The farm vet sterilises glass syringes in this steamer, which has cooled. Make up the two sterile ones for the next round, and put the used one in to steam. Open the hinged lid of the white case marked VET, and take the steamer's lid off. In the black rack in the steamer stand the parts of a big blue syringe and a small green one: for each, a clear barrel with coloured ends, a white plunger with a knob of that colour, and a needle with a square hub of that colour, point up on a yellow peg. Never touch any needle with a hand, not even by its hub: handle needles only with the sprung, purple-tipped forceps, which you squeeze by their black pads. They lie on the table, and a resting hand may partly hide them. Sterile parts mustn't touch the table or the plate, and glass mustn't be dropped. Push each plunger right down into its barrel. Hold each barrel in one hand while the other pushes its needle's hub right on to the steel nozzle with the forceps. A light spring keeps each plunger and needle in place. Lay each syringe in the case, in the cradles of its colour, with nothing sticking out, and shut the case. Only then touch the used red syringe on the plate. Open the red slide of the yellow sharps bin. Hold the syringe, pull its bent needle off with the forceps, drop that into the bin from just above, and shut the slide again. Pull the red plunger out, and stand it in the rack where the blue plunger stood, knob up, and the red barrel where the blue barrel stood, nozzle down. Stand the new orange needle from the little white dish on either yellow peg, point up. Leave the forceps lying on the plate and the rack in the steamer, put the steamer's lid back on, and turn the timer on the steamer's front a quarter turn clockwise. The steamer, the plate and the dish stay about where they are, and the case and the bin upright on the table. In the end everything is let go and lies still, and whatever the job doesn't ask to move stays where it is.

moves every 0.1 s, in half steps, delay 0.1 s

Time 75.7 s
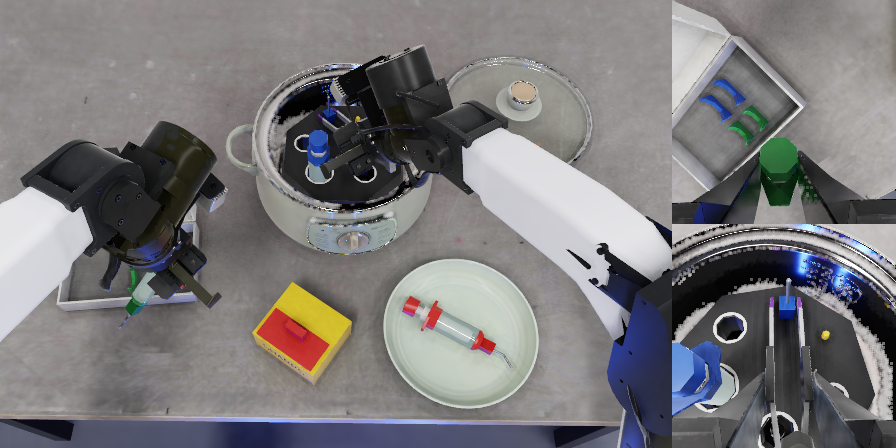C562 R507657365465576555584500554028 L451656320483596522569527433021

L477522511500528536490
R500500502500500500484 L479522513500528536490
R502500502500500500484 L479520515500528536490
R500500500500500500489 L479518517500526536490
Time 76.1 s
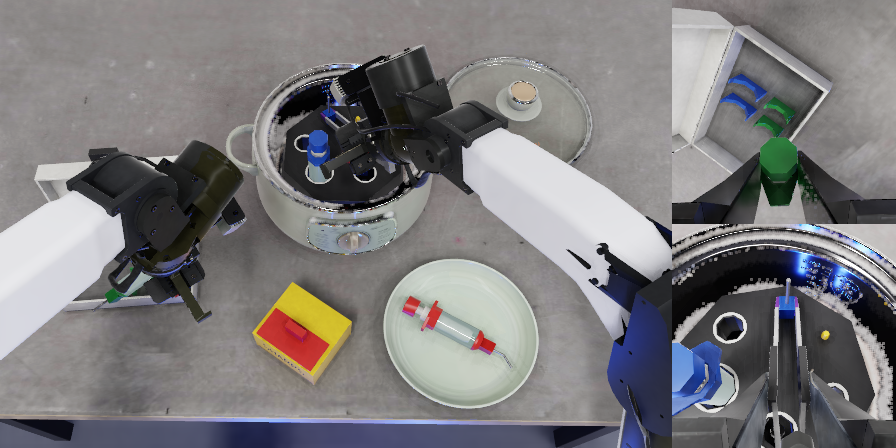C562 R507657365465576555584500554024 L447660322467591527547540422021

R500500500500500500489 L481518519500526536490
R500500500500500502489 L483520519500526534490
L483520521502526534490
R500492500 L483532519501520526490
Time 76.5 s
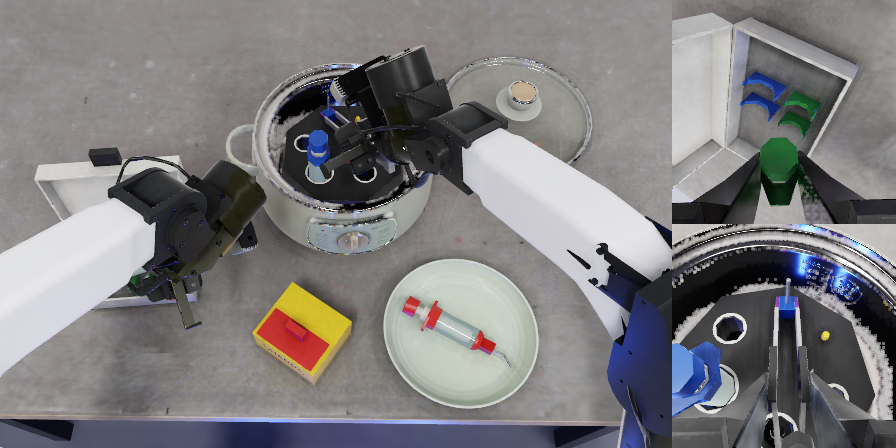C562 R507657365465575555584500554024 L445663325456584532527547416021

R500484500 L485542515501512518490
R500478498 L487552513500504508490
R500476498 L485556511
R511476485493504514490 L488534507
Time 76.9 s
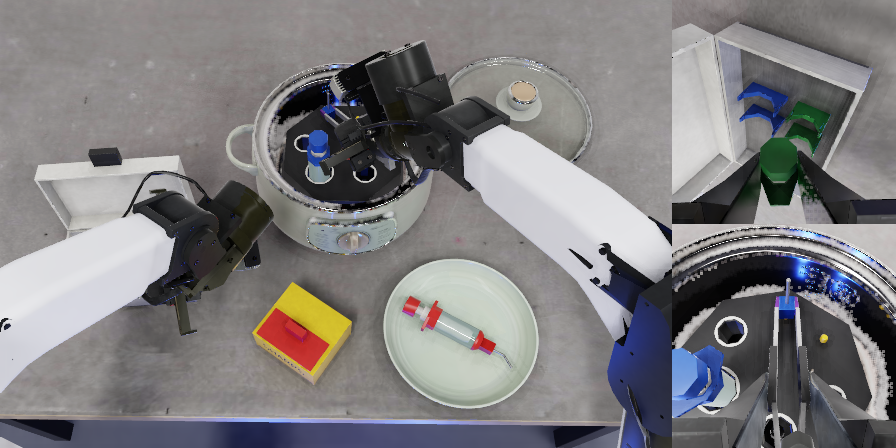C562 R507655366465576555584500554024 L442673328451579536516549414021

R521474471487506529490 L494512504
R524472465484508537490 L494502502
R522472467486510539490 L494502500
R518472465484510541490 L494502498
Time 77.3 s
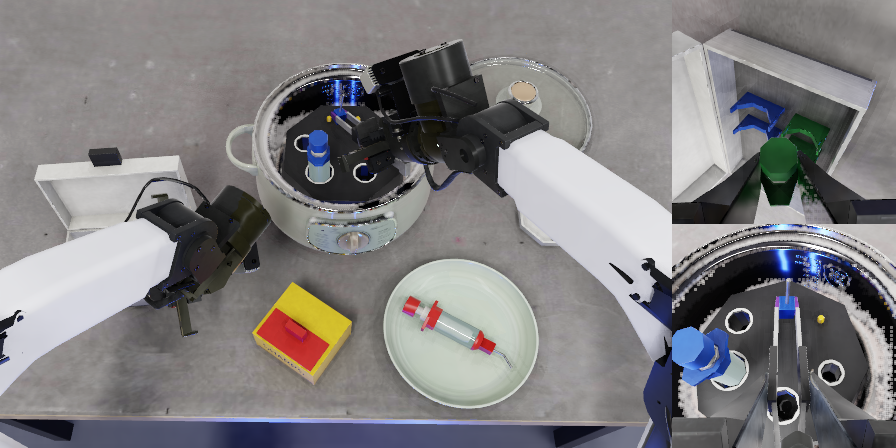C562 R512651360454573551585520548024 L442675329451579537516549415021

R518472465484510541490 L494502498
R520470465486508541490 L494502498
R520468465486508541490 L494502498
R520468467486508541490 L494502498
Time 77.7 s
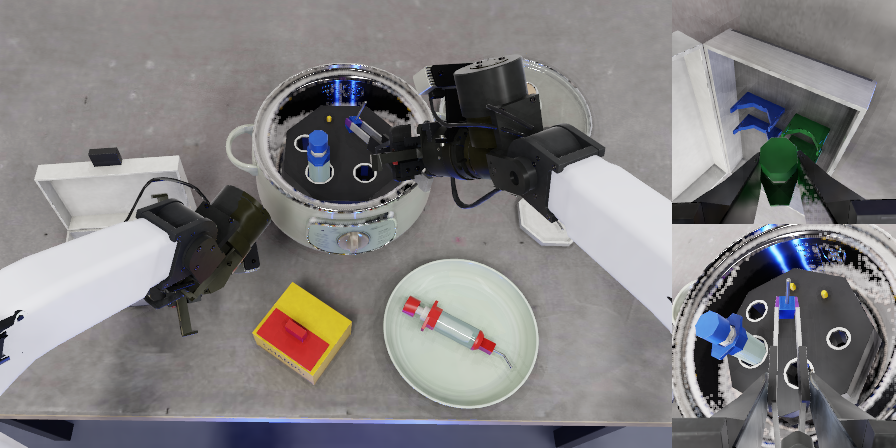C562 R517647353441565548581545539024 L442675329451579537516549415021

R518468467484508541490 L494502498
R520468465484508541490 L494502498
R520468465486508541490 L494502498
R520468465486508541490 L496502498
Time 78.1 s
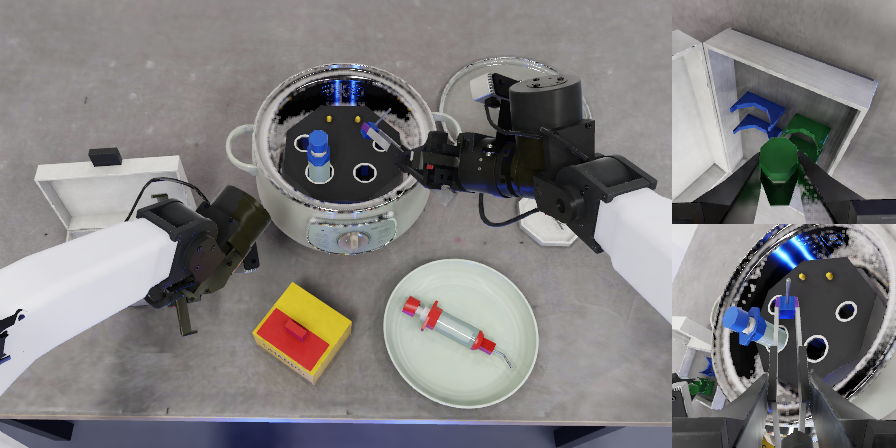C562 R521644347431555547571564529024 L442675329451579537516549415021

R520468465486508541490
R522466465486508541490
R522466465486508541490
R520466465486508541490
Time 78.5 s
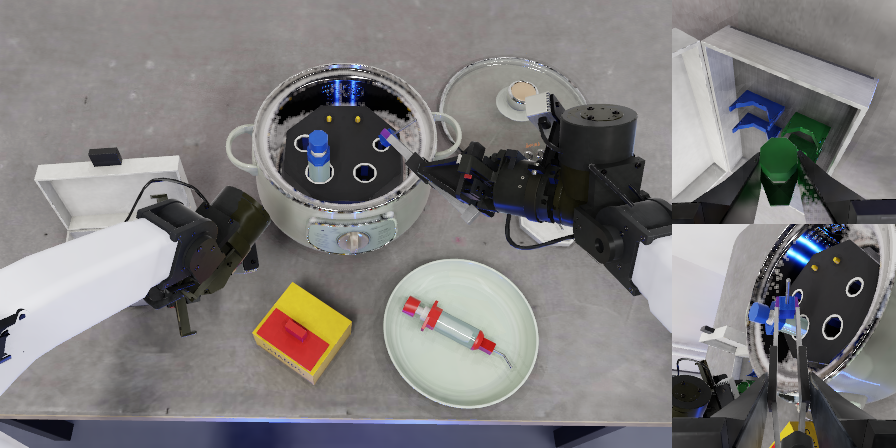C562 R526640341422542547554582517024 L442675329451579536516549415021

R522466465486508541490
R522466465488508541490
R524464465488506541490
R520466467488506537490
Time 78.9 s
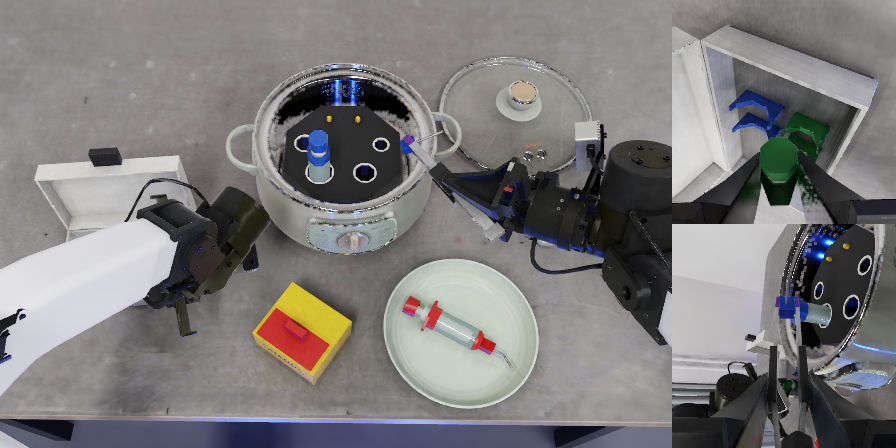C562 R532635333417524550530595504024 L442675329450579536516550415021

R517470471490504531490
R515474475491504526490
R509482486497502516490
R505484488499500512490
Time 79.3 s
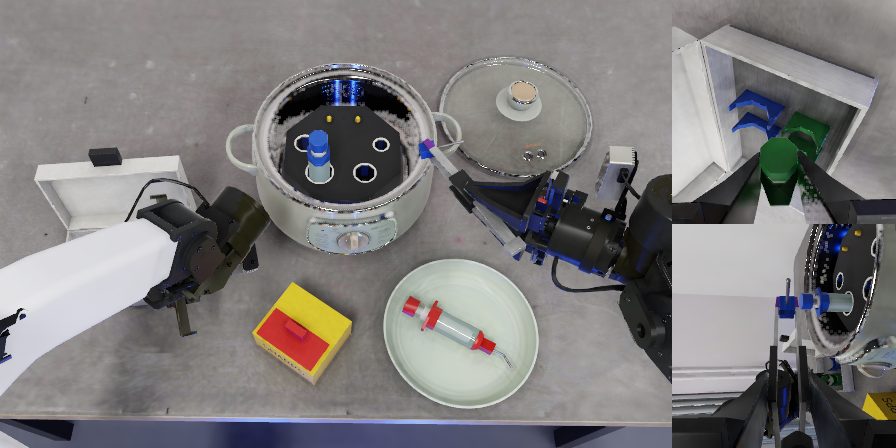C562 R535632329416514553514599497024 L442675329450579536516549415021

R507486486497500512490
R509484484497502514490
R507484486497502514490
R507484486497502512490
